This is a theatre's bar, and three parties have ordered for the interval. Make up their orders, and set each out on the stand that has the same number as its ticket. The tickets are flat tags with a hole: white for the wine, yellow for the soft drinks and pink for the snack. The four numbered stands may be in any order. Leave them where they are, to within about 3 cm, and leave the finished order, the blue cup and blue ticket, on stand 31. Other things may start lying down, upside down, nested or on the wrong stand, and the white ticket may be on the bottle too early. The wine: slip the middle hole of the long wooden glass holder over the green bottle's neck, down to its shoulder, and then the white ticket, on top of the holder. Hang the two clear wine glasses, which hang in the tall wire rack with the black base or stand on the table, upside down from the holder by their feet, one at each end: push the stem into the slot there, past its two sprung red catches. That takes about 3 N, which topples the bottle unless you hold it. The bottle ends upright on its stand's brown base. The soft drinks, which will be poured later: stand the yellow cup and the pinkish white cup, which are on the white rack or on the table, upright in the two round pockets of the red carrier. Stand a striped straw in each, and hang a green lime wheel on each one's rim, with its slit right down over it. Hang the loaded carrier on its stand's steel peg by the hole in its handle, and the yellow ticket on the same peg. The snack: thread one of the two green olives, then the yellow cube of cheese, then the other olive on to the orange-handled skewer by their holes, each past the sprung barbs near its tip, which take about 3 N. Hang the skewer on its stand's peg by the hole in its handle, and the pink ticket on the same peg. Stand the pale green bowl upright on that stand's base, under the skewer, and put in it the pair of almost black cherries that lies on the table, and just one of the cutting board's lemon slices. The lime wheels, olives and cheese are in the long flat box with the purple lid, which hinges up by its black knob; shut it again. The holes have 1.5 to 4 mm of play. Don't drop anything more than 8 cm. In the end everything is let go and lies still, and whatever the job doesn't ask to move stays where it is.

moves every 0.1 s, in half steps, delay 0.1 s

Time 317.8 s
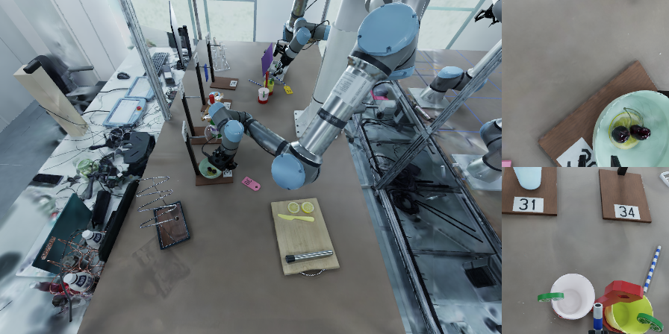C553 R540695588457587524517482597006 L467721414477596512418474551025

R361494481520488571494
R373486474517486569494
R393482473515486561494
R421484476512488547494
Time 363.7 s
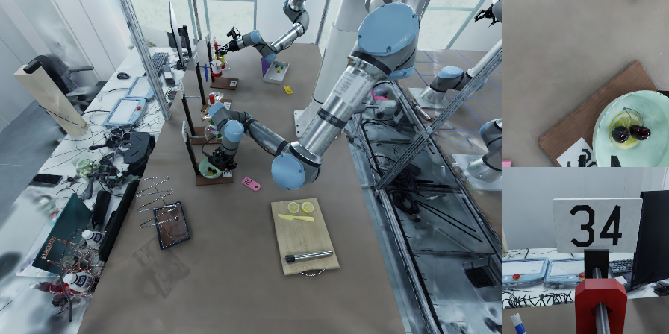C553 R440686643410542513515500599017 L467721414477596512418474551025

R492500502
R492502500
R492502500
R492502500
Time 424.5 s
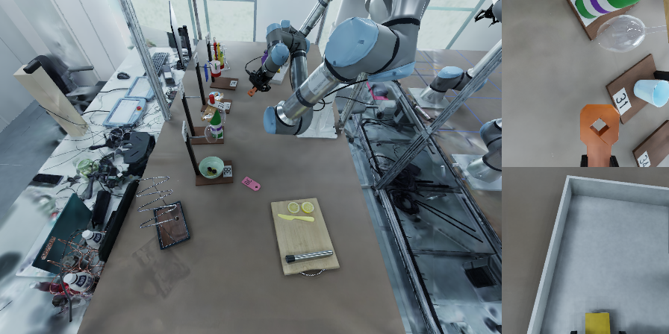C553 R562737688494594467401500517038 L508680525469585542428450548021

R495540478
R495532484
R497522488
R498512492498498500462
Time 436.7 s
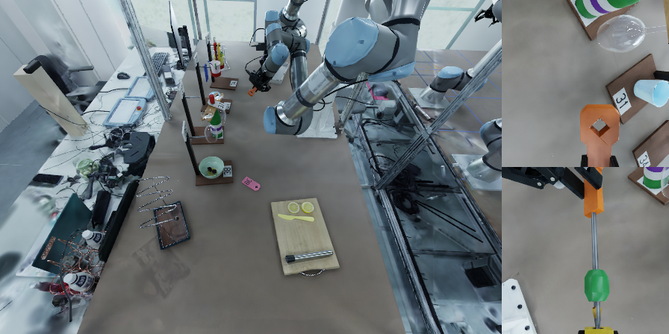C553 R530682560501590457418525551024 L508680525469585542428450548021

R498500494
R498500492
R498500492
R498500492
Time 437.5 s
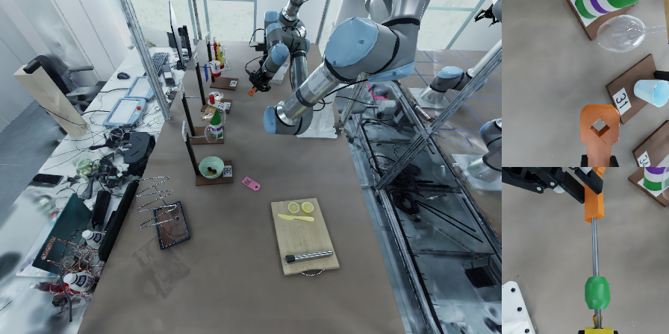C553 R529682558501590457418526551024 L508680525469585542428450548021

hold
R496500490
R489500479
R485498475
R480498469
R478498465
R476498461
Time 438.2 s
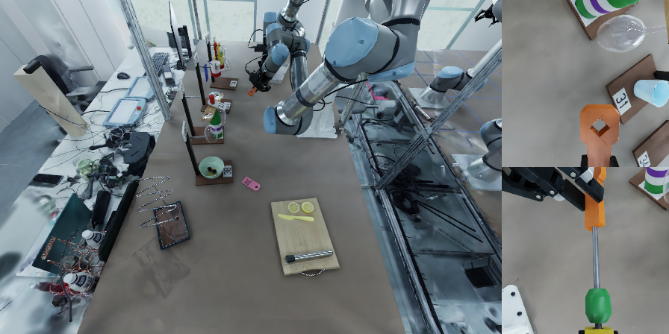C553 R527682556501590457418526551024 L508680525469585542428450548021

R474498459
R476498465
R476500463
R478500465
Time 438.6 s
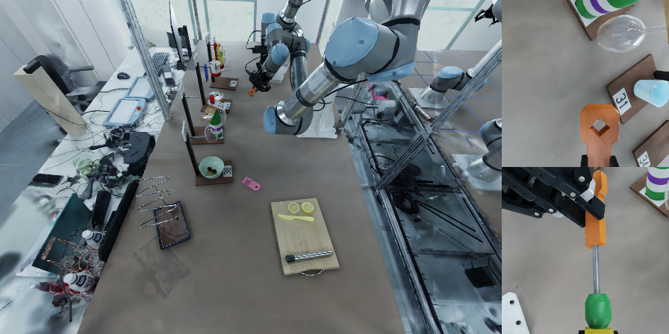C553 R525682551501590457418526551024 L508680525469585542428450548021

R478500465
R485500475498500500514
R489500483498500500514
R494500490498500500514
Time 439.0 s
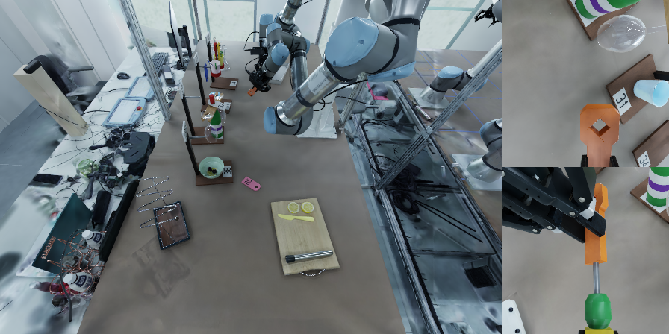C553 R522682547501590457418526551024 L508680525469585542428450548021

R498498494498500500514
R498498498500500500507
hold
hold
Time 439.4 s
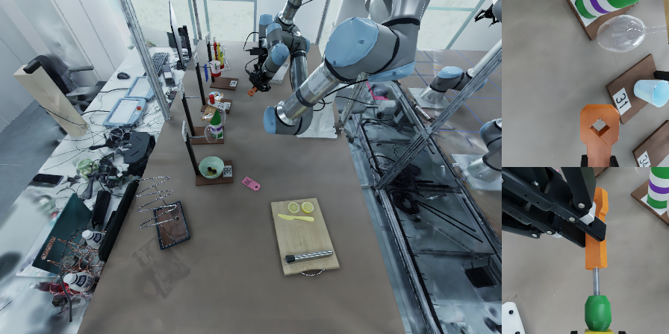C553 R521682546501590456418526551038 L508680525469585542428450548021

hold
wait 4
R500480510
R501460520
R501440528
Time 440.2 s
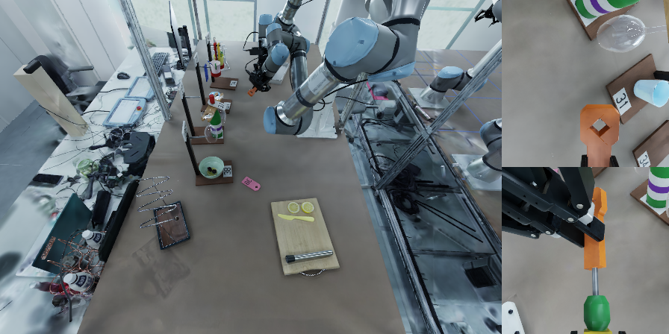C553 R521681547501590456418526551038 L508680525469585542428450548021

R502428534
R501442528
R501458520
R501476512
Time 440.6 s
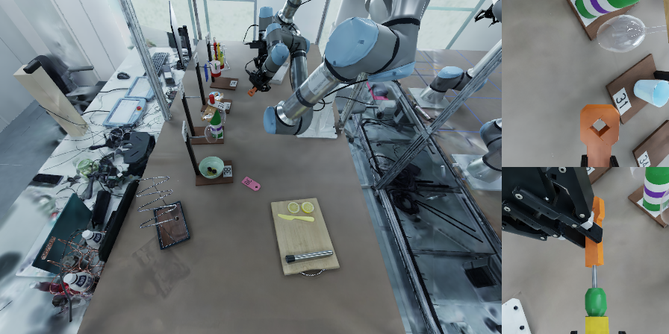C553 R521674550501590456418526551038 L508680525469585542428450548021

R500488506
R500494502
R500496502
hold
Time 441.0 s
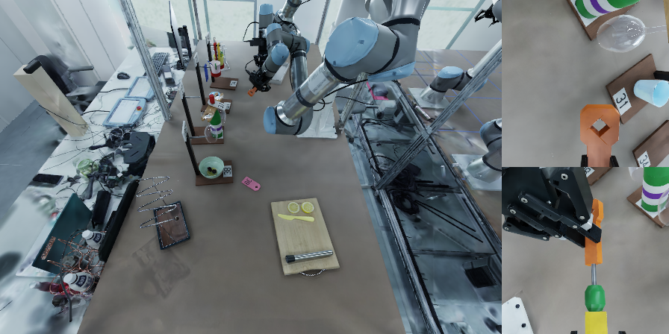C553 R521672551501590456418526551038 L508680525469585542428450548021

hold
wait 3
R500506510
R496514538502502502500
R494526580
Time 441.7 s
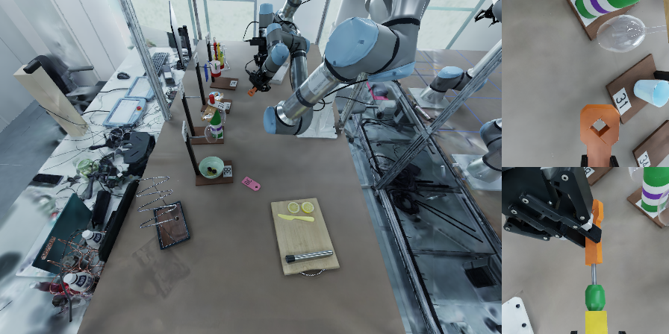C553 R521672552501590456418526551038 L508680525469585542428450548021

R492536631504506504500
R495544680506508506500
R503546724508510506500
R515540758510512506500
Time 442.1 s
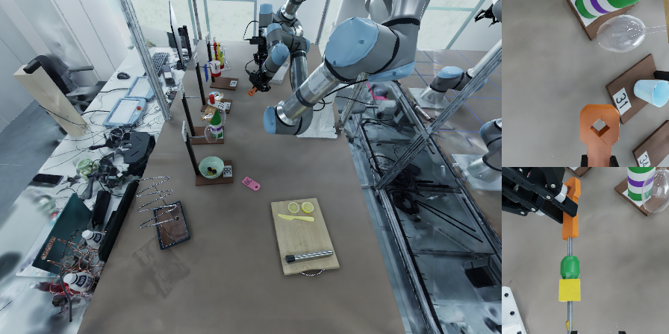C553 R520676566499591458419524553038 L508680525469585542428450548021

R516528705508508506500
R531518717510510506500
R547508720510510506500
R564498735510512506500
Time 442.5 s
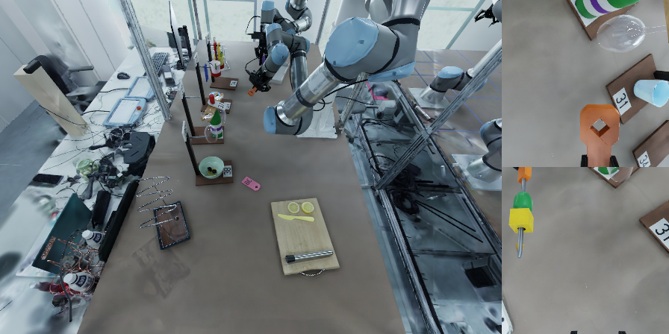C553 R523680596495592462421519558038 L508680525469585542428450548021

R578486734510512506500
R585476718508512504500
R585470688508512504500
R577470650506510504500
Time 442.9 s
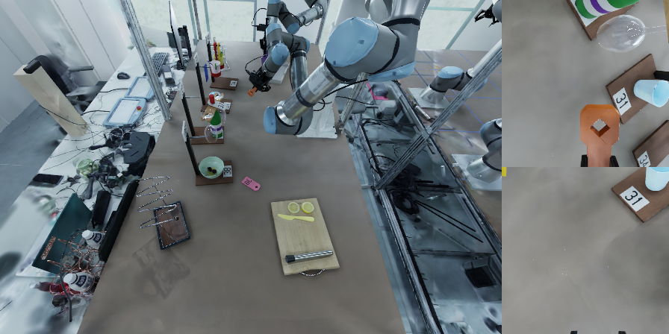C553 R530679621491594466423515562038 L508680525469585542428450548021

R561476607504508502500
R541484568
R524490537
R513494519
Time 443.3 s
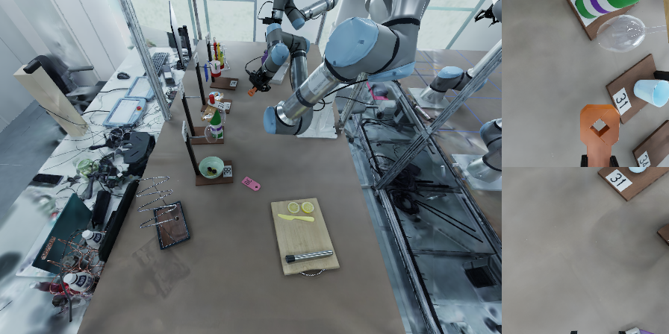C553 R538676636489594468425513565038 L508680525469585542428450548021

R506498508
R502498504
hold
hold
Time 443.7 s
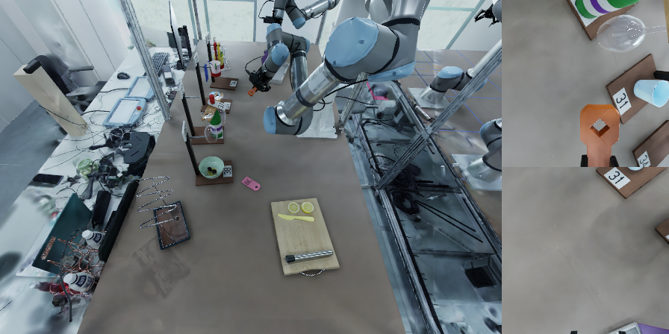C553 R539675638489594468426513566038 L508680525469585542428450548021

R500508504
R499532512502500502500
R499568526504502502500
R502612546508504502500
R509650568510506502500
R522680589512506501500
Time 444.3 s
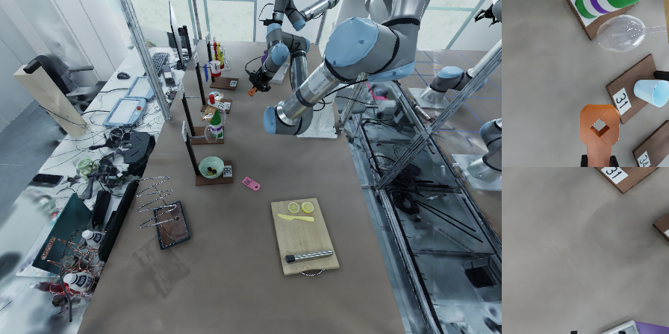C553 R539682640488595470426512566038 L508680525469585542428450548021

R537700610512508503500
R554708629512508505500
R569702649510508507500
R558650619508506506500
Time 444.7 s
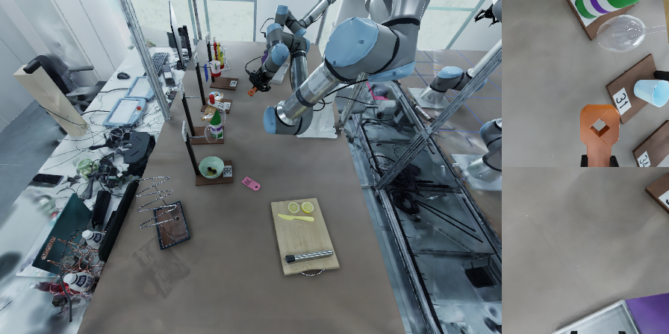C553 R543705652486596475428507569038 L508680525469585542428450548021

R567634631506506506500
R571616639504506508500
R575604650502506508500
R574586657502506508500
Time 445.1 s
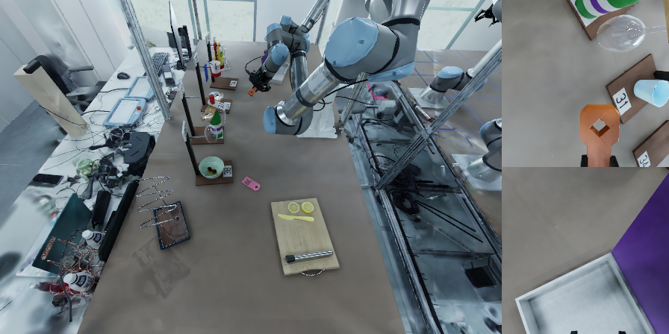C553 R551723668483596478429503571038 L508680525469585542428450548021

R565564649500506508500
R554544629500504506500
R539526600
R525514567
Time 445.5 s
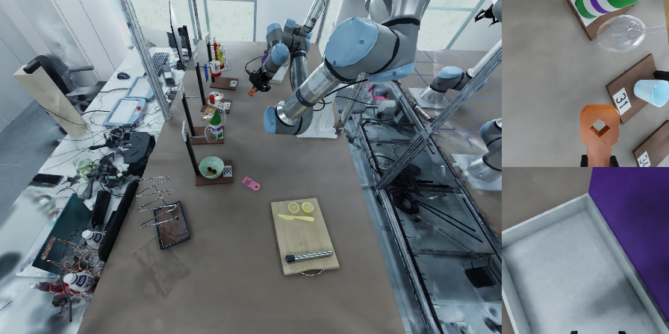C553 R559732685479595479431501572038 L508680525469585542428450548021

R514508539
R507504522
R503504512
R502502506
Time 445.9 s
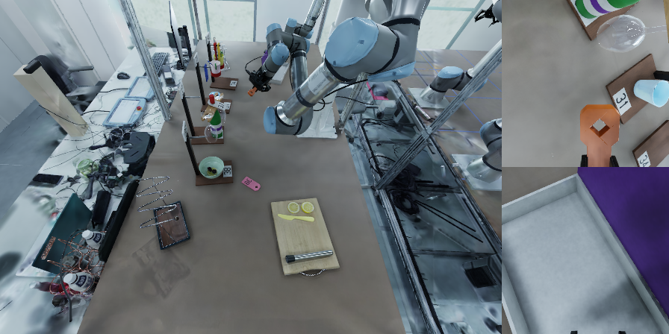C553 R561733691478595479431500572038 L508680525469585542428450548021

R500502504
hold
R507504524500502502500
R522502573498504504500
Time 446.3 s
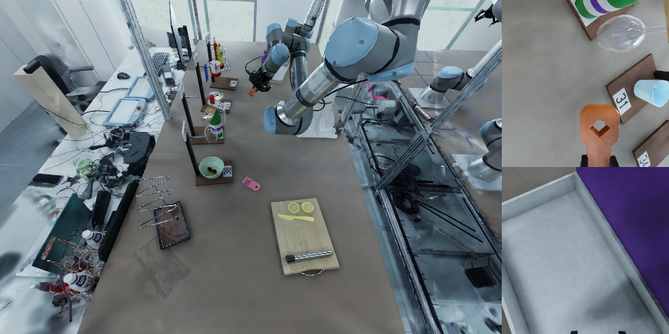C553 R561733692478595479431500573038 L508680525469585542428450548021

R530492621494506506500
R529484633494506506500
R519482607494504504500
R509484570
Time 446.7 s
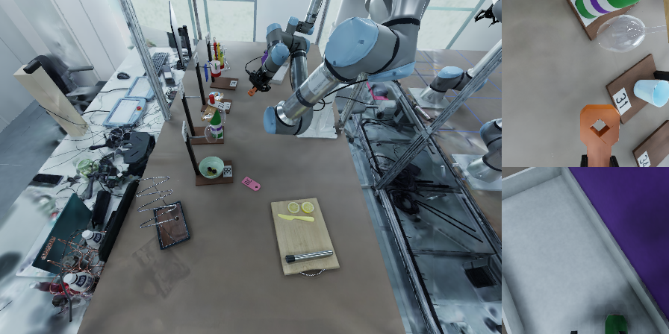C553 R564733703476594478433500574038 L508680525469585542428450548021

R504490538
R503494518
R500498506
hold
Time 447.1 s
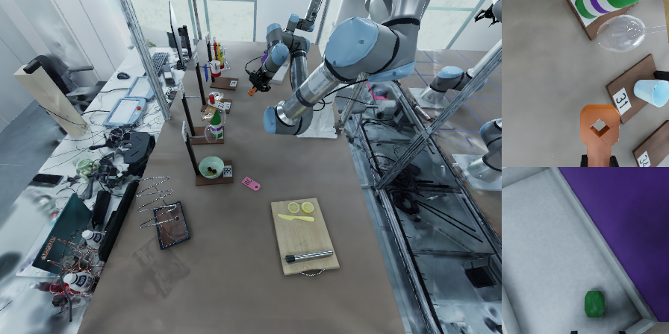C553 R565731710475594477433500574038 L508680525469585542428450548021

hold
R500502496
R500502496
hold
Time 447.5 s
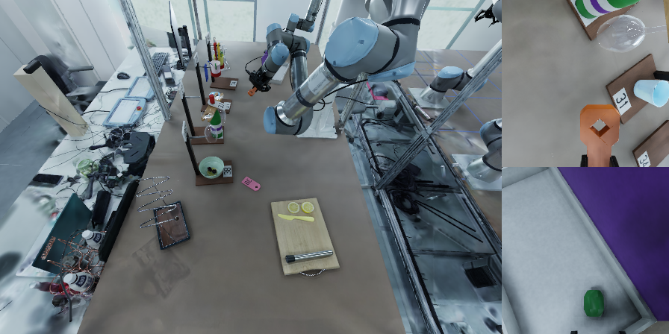C553 R565731710475594477433500574038 L508680525469585542428450548021

hold
hold
hold
hold
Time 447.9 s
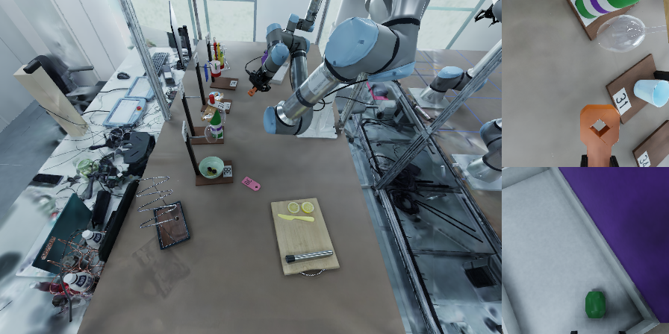C553 R565731710475594477433501574038 L508680525469585542428450548021

hold
hold
R494506496
R485512489
R481518485
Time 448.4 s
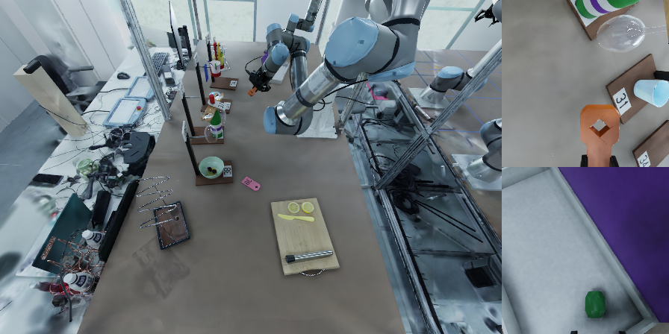C553 R565731710475594477433500574038 L508680525469585542428450548021

R477526477500502502500
R475530473
R475534473
R475536473
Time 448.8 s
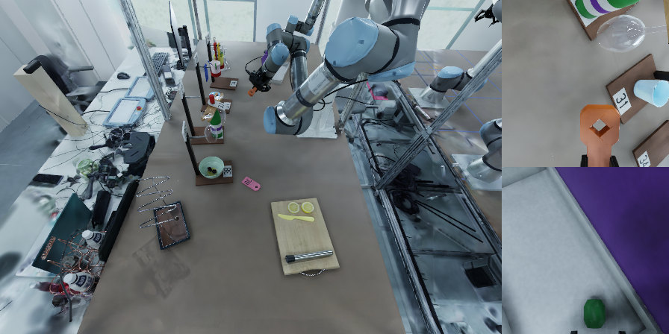C553 R563734708474594477434500575038 L508680525469585542428450548021

R477534477
R479536479
R481540483
R483542485
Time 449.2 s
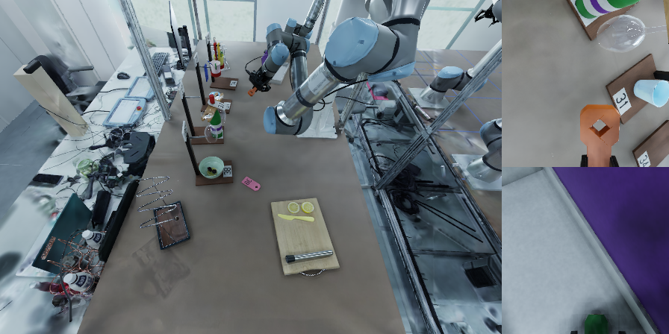C553 R560738706474594477434500575038 L508680525469585542428450548021

R487532489
R492524490
R496514494500500500462
R498508496500500500462
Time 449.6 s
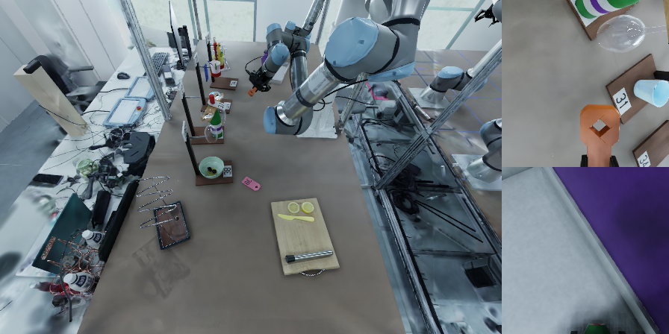C553 R559742704474594477434500575038 L508680525469585542428450548021

R498506496500500500462
R498504496
R498504496500500500476
R498504496500500500476
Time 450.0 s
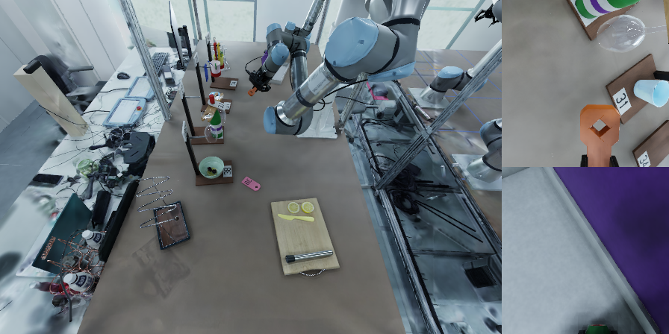C553 R559742704474594477434500575024 L508680525469585542428450548021

R498504496500500500476
R498502496
R498502496
R498502496
R498504496
R500480498
R500458498
R508420506
R517386515
R525364523
R531352526
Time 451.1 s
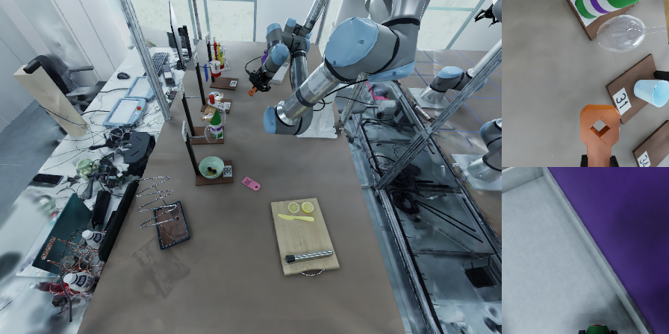C553 R559734705474594477434500575024 L508680525469585542428450548021

R531364526
R531378522
R523414515
R516444509
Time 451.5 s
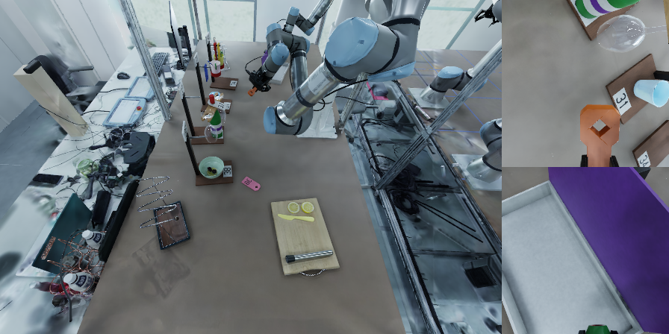C553 R562718708474594478434499575024 L508680525469585542428450548021

R510468504
R506484502
R502492500
hold
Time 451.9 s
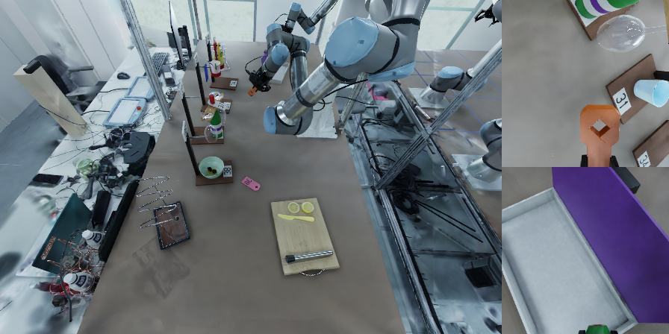C553 R564713709474594477434500575024 L508680525469585542428450548021

hold
hold
hold
hold
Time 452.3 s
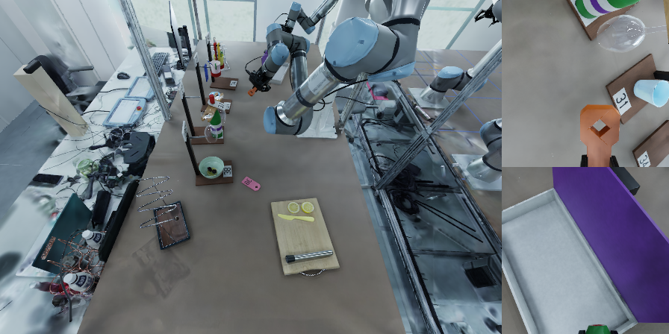C553 R564712709474594477434500575024 L508680525469585542428450548021

hold
R489504485
R461506442498498498490
R424508378498496498490
R390504305496492496490
R375492244494490496490
R401490285496492496490
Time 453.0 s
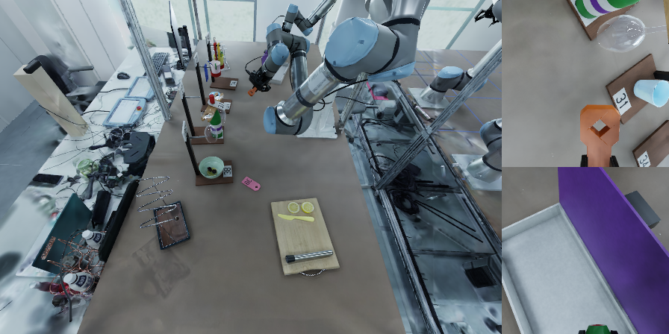C553 R556713697475594476433501574024 L508680525469585542428450548021

R410474262494492496490
R428462261494492496490
R443454269494492496490
R458456306494494496490
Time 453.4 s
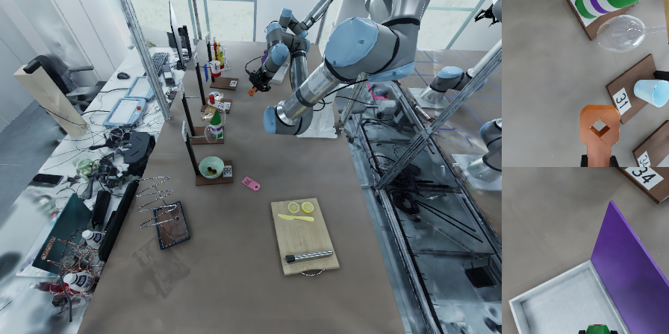C553 R545711668478594474430504572024 L508680525469585542428450548021

R475466365496496498490
R488478418
R494488456
R497494476
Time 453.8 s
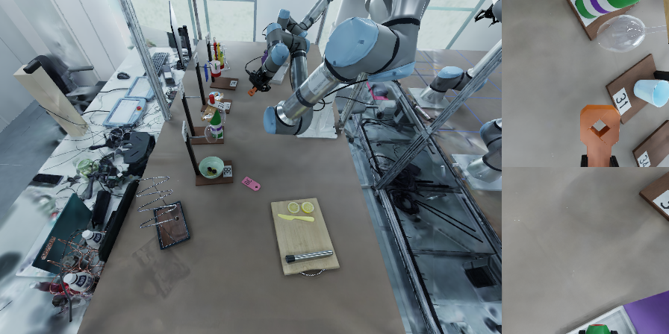C553 R541707650479594472429506570024 L508680525469585542428450548021

R497496488
R498498492
R498498496
hold
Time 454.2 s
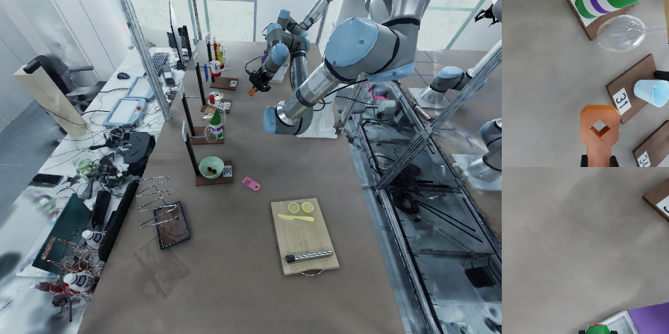C553 R541706648479594471429506570024 L508680525469585542428450548021

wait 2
R497500488500498498490
R488500453498496496490
R475498397496492494490
R464488336492488492490
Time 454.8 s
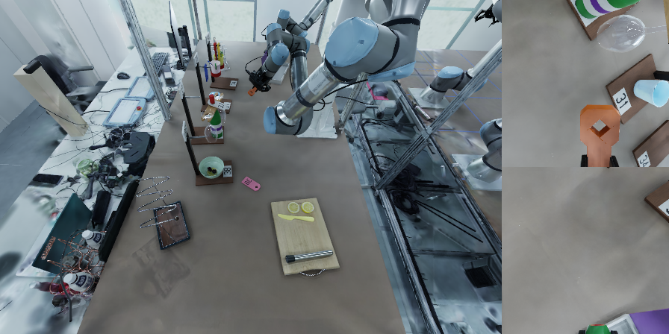C553 R540706644480594471428507569024 L508680525469585542428450548021

R459474278489484489490
R463454234487480487490
R475456283489484489490
R487436268487482489490
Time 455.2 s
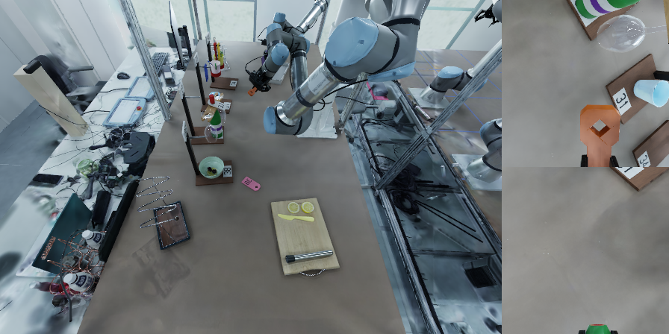C553 R535704622486593466425512565024 L508680525469585542428450548021

R499418266487480487490
R510400257487480487490
R513416311489484489490
R520410327492484490490
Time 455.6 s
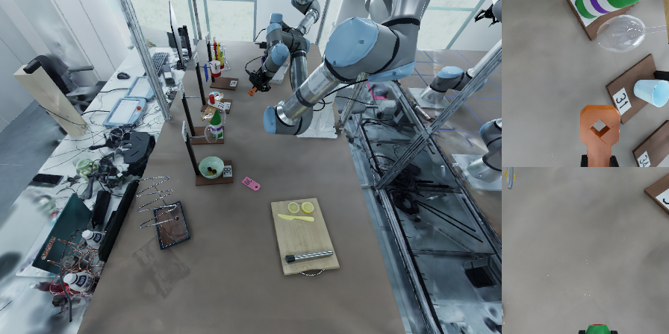C553 R534695593493592460421519558024 L508680525469585542428450548021

R523416355492486490490
R522430385494488492490
R518450421496492494490
R514470453498496496490
